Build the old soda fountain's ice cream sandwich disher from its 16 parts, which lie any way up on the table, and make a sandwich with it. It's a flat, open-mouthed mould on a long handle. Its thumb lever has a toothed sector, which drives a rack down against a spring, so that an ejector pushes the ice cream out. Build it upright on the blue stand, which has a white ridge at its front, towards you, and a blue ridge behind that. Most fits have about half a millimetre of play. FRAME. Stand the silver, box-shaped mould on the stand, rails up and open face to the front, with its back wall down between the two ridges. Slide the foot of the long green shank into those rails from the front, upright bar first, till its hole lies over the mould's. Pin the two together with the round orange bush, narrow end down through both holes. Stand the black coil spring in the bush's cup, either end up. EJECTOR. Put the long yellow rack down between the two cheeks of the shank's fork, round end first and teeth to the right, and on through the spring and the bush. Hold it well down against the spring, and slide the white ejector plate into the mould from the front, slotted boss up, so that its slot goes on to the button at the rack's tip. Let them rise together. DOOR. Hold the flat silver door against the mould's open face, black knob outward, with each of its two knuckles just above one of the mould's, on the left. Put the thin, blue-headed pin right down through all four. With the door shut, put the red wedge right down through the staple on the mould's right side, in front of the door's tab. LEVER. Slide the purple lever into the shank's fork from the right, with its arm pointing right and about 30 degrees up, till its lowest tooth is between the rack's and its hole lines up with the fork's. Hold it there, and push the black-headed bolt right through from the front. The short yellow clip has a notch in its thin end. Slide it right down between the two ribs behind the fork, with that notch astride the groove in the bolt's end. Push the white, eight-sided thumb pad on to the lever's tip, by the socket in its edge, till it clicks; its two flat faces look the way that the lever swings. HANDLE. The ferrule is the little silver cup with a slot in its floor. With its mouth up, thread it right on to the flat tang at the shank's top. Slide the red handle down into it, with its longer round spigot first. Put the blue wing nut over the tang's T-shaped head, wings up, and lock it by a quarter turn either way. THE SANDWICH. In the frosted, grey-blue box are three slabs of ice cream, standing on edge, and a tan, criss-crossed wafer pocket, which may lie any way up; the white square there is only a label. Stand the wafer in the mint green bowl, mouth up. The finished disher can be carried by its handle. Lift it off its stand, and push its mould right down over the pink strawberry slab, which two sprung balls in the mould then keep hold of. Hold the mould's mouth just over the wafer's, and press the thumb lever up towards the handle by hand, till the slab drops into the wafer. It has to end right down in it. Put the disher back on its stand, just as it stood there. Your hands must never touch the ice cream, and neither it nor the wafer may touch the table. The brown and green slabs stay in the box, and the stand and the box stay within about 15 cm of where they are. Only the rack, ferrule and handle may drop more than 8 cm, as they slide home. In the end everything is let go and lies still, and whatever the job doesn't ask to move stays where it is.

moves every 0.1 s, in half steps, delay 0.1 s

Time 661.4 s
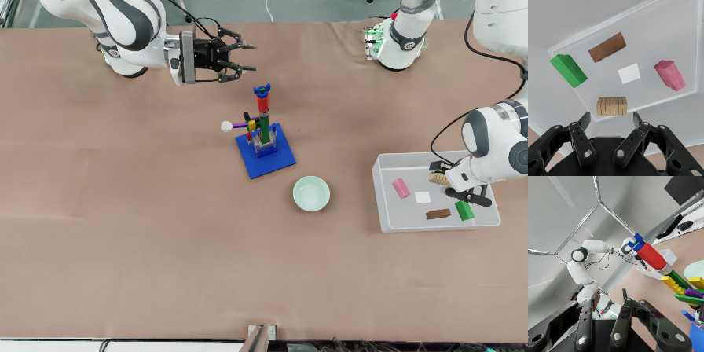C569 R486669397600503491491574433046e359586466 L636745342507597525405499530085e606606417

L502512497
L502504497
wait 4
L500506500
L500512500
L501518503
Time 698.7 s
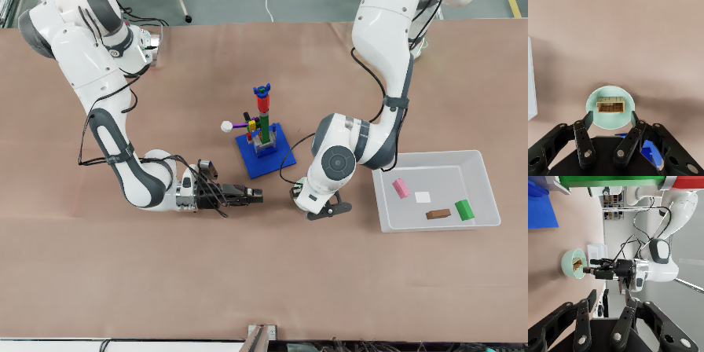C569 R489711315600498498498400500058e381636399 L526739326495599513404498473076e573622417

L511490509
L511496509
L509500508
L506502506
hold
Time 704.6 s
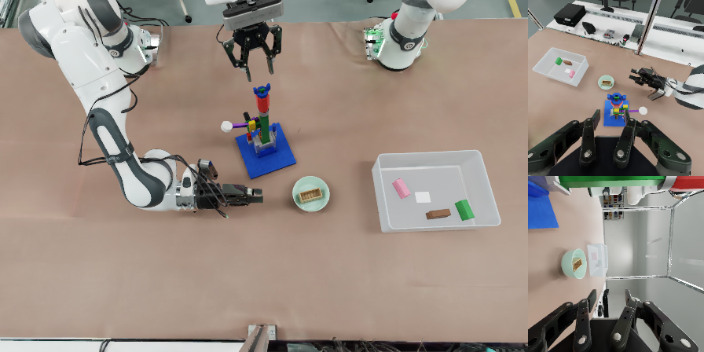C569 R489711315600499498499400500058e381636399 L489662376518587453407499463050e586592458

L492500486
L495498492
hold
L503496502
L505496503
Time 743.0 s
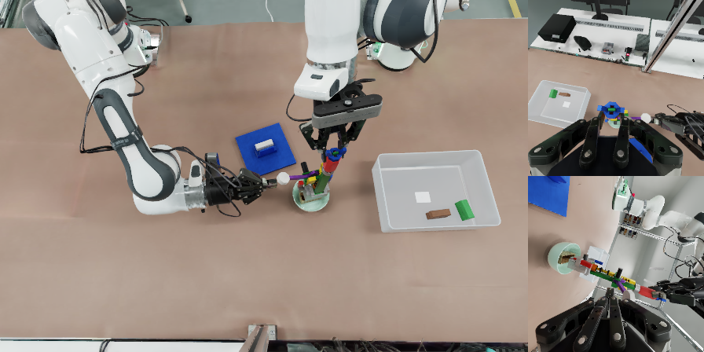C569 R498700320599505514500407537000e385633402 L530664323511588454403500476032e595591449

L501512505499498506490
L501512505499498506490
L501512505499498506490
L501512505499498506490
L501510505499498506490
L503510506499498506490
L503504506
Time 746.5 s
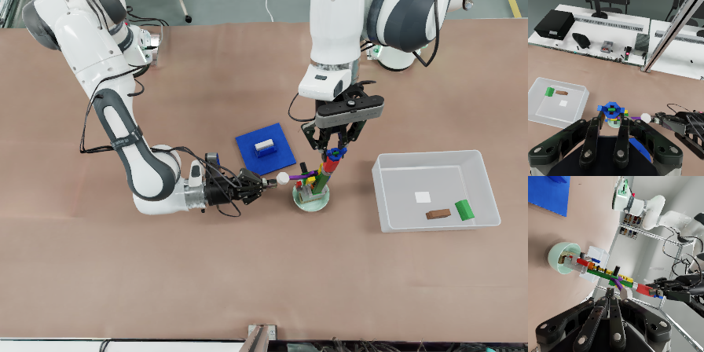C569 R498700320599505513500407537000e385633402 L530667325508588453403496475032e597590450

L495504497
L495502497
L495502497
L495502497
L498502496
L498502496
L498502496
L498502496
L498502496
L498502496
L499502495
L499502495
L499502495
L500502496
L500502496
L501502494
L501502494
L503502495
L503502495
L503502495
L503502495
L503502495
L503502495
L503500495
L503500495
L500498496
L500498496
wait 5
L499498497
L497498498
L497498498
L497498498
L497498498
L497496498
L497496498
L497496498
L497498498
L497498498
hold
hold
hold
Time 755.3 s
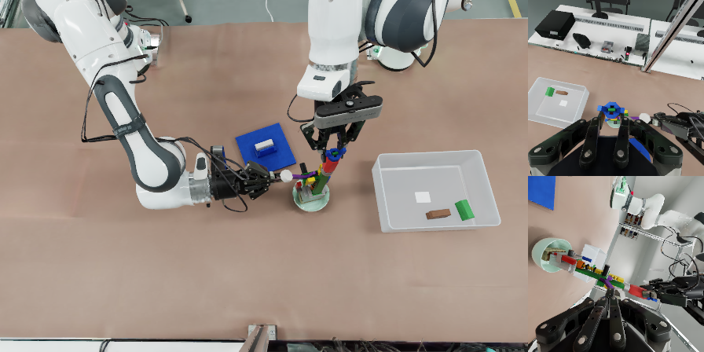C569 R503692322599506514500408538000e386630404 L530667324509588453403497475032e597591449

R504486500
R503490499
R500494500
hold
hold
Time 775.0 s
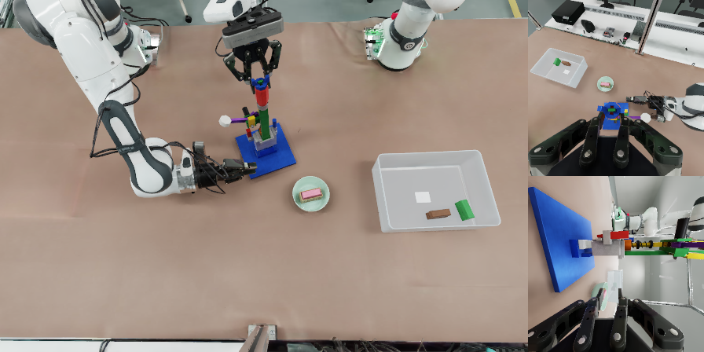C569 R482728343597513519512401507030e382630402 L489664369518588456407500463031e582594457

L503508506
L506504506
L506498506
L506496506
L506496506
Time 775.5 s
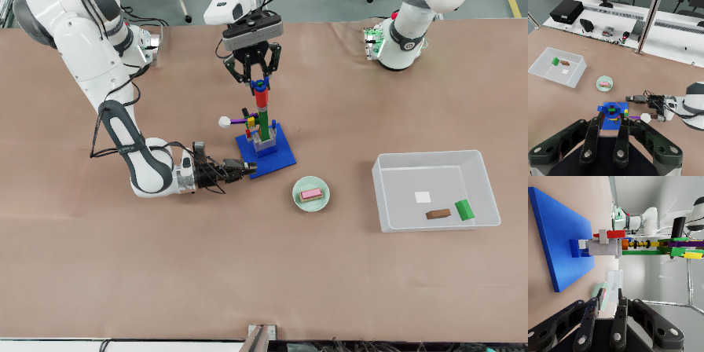C569 R482728343597513519512401507030e382630402 L489665369518588456407500463031e582594457

L506496506
L505496508
L505496508
L503496506
L503498506500502500490
L500498507
L500498507
L501498505
L501498505
L502498504
L502498504
L502498504
L502498504
L504498505
L502498504
L503498502
hold
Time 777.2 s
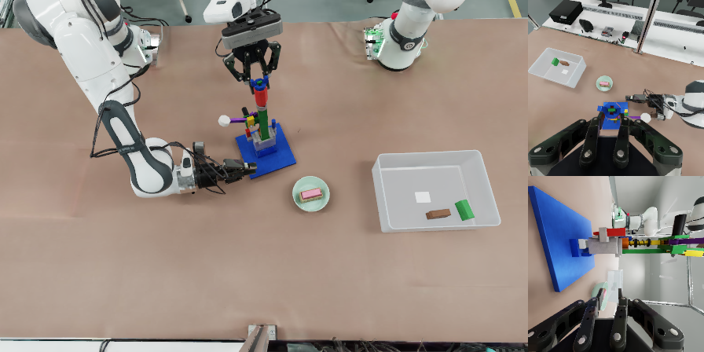C569 R483728343597513519512401507030e382630402 L489665370517588456407500464031e583594457

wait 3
L500500500
L500504500
L500508500
L500510500
L500512500
L500514500
L500514500
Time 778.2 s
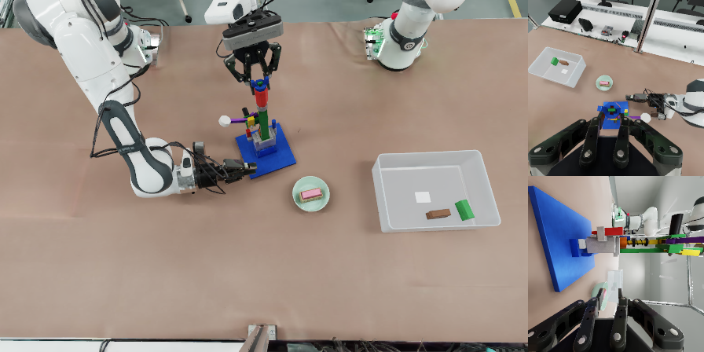C569 R483728343597513519512401507030e382630402 L489667370517588456407500465031e583594457

L498514499
L498512499
L499510497
L499506497
L499504497
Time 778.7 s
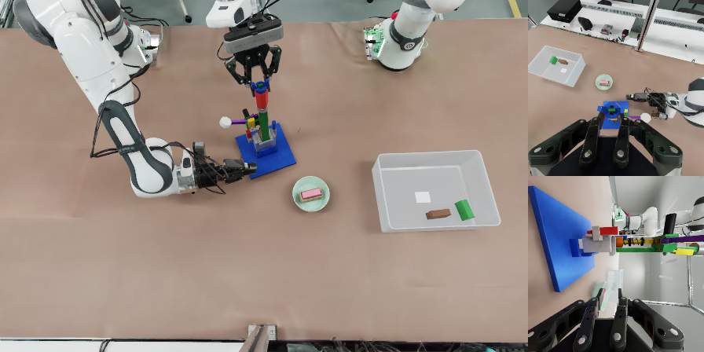C569 R483728343597513519512401507030e382630402 L489669370517588456406500465031e583594457

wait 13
L498504499
L498506499
L498508499
L498510499
L498512499
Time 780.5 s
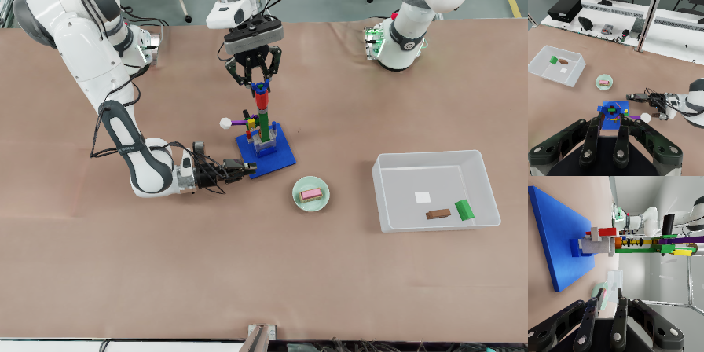C569 R483728343597513519512401507030e382630402 L489670370517588456407500464031e583594457

L498512499
L498512499
L498510499
L498508499
L500506500
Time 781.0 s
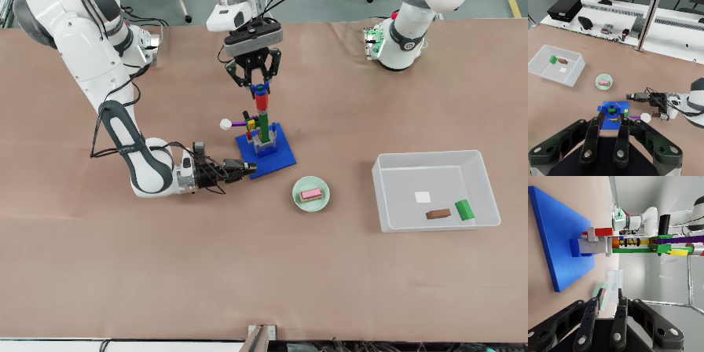C569 R483728343597513519512401507030e382630402 L489671370517588456407500464031e582594457

hold
hold
hold
hold
L500500500500500500534
L500500500500500500534
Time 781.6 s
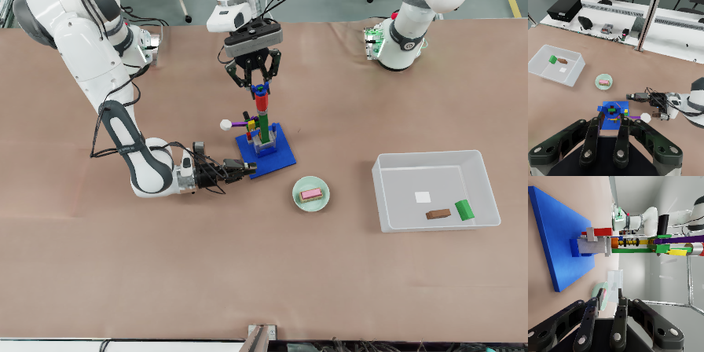C569 R483728343597513519512401507030e382630402 L489671370517588456407500464031e582594457

L500500500500500500534
L501502503502500501527
L506510506503500499515
L506512506
L508514507
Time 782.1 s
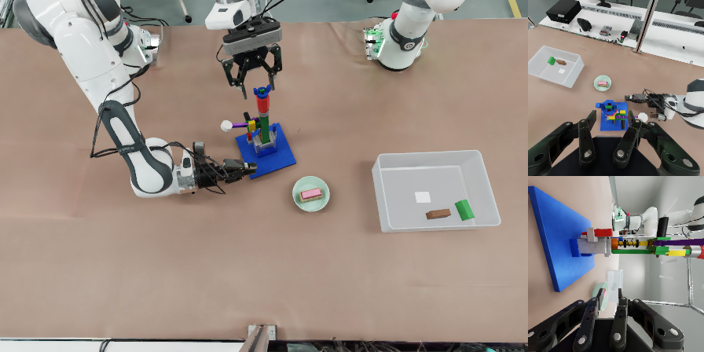C569 R483728343597513519512401507030e382630402 L488670369516587454406499465065e582594457

L508514507
L508514507
L507514509
L507514509
L507514509
L507514509
L507514509
L507514509
L505510508
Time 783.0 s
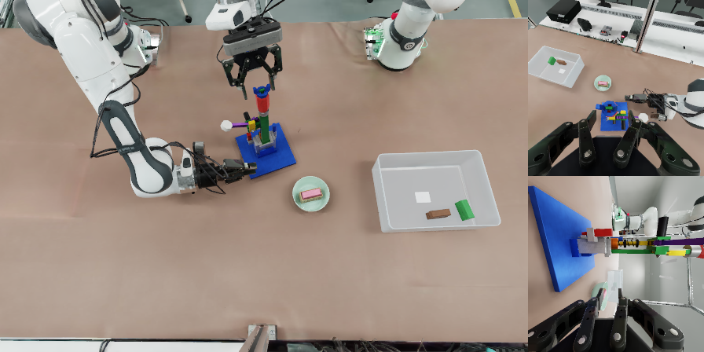C569 R483728343597513519512401507030e382630402 L489671369517587454406499465065e582594457

L503506506
L500502504
L500500504
L500500504
L500500504
L500500504
L500500504
L500500504
L500500504
L500500504
L500500504
R488490505 L499496506
R479482508 L498490508
R456462516 L497476517
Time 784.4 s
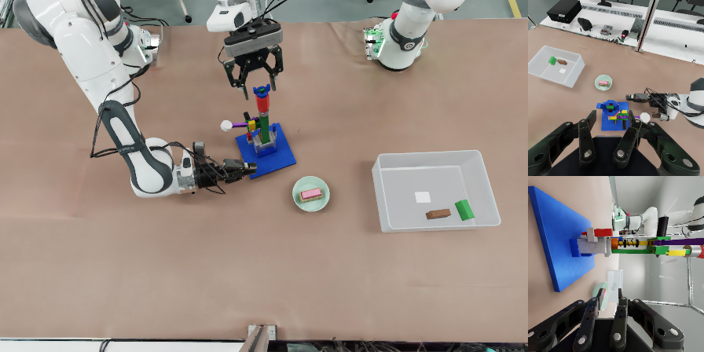C569 R482728343597513519512401507030e381629403 L489671370517588455406500465065e583594457

R434442526499500497500 L495462525504498500500
R417426535 L496446535
R407418540 L497434540505498499500
R408420541 L504424549506498501500
R414424544 L511422555509498501500
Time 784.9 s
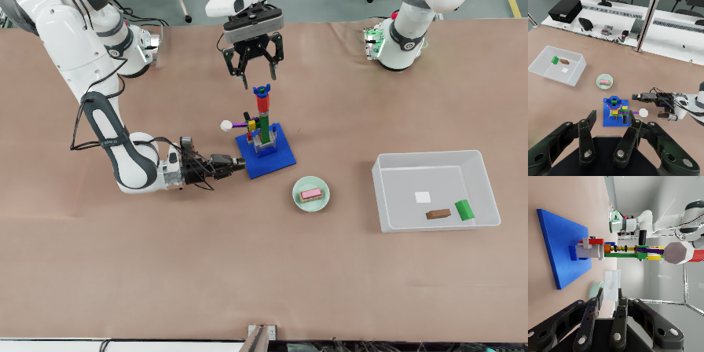C569 R471719345597512519511401506030e377621406 L489663375516588456406499465065e587592458

R423432545 L540424566509498501500
R428436543 L565428571509500501500
R431440543 L595448563508500502500
R432440541 L624470554505500503500
R427434541 L635496531502500501500
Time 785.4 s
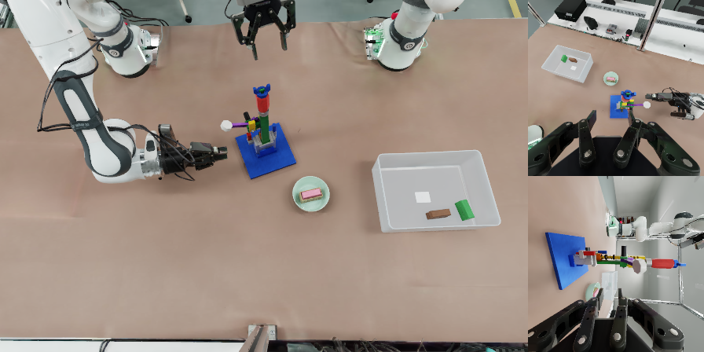C569 R460709349597513519512401507030e371611413 L500650385515591461407499464065e599588461

R423430540 L640510510497500498500
R415422543 L623516489492502498500
R411416545 L603516470490502497500
R414418544 L573512459489500498500
R421422544 L551506456488500497500
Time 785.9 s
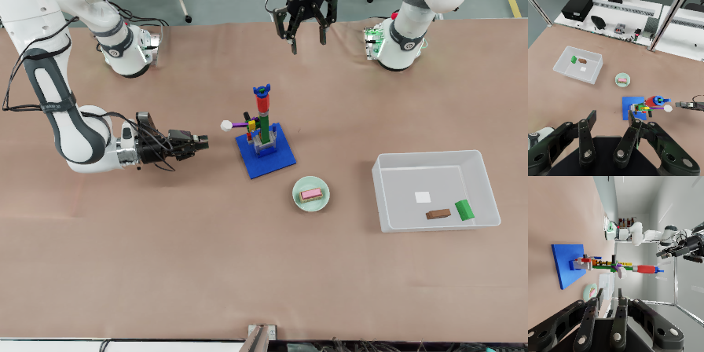C569 R447699353597513519511401509030e365603420 L522652386516590460407500464065e619586463

R436436539 L529500459490500497500
R449446535 L517496463490500497500
R464460530 L508494470492502498500
R471468525504500500500 L505492473492502498500
R479474520 L504492474492502498500
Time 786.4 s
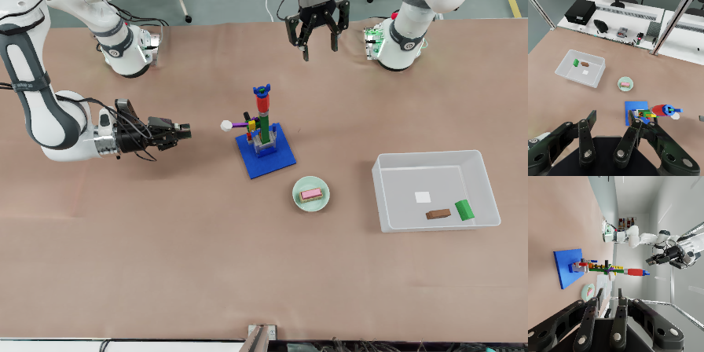C569 R439691357597513518512401509030e361597427 L525652383517589459407500464065e622586463

R483476518 L504492477494502499500
R485478514 L503492479494502499500
R486482515 L503494479494502499500
R487482513 L503494479494502499500
R487482513 L503494479494502499500
R487482513 L503492479494502499500
R487482513 L503492479494502499500
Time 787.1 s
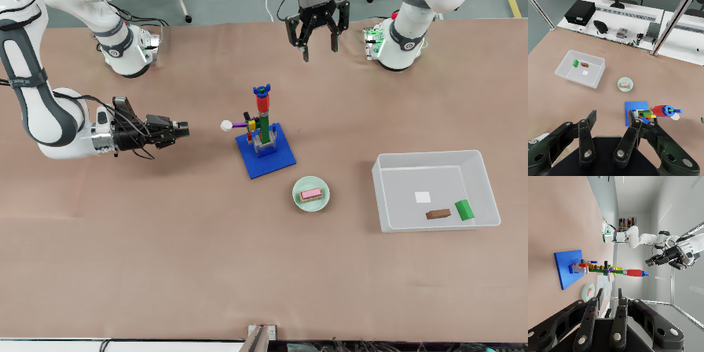C569 R438691357597514519512401509030e360596429 L525652382517589458407500464065e622586463

R487482513 L503494483
R488484512 L502494485
R493488508 L503494488
R497492505 L502496489
L501496491
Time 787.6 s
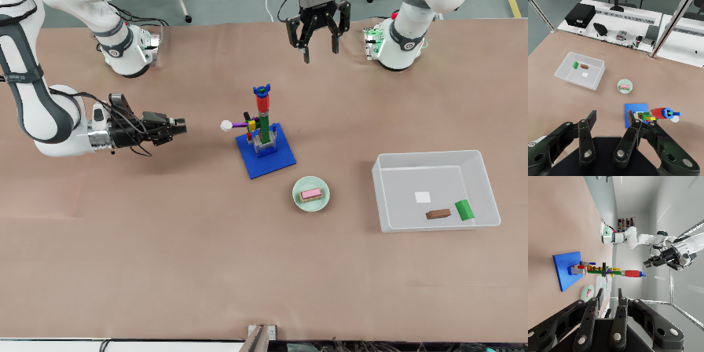C569 R436688359597513519512401507030e360595430 L526652381517589457407500464065e622586463

L501496491
L502496492
R501504498 L502496492
R501504498 L501496494
R501504498 L501496494
R502504497 L501496494
R502504497 L501496494
R502504497 L501496494
R502504497 L501498494
R502504497 L500498496
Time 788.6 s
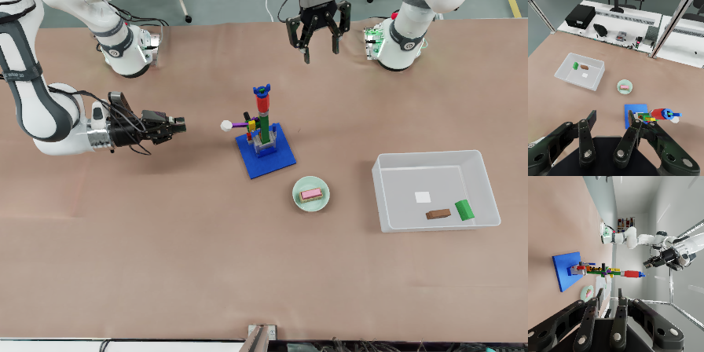C569 R436688359597513519512401507030e360595431 L526652380517588456407500464065e622586463

R502504497
R502504497
R502504497
R502502497
R502502497
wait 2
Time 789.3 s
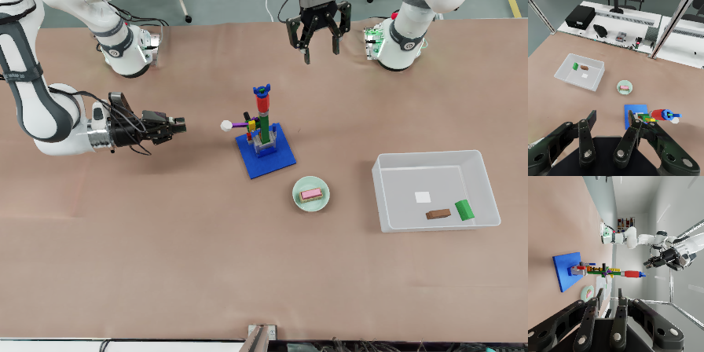C569 R436688359597513519512401507030e360595431 L526652380517588456407500464065e622586463

hold
hold
hold
hold
hold
hold
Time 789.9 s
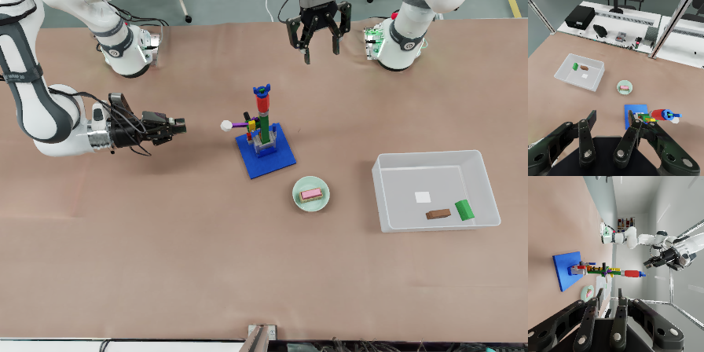C569 R436688359597513519512401507030e360595430 L526652380517588456407500464065e622586463

done
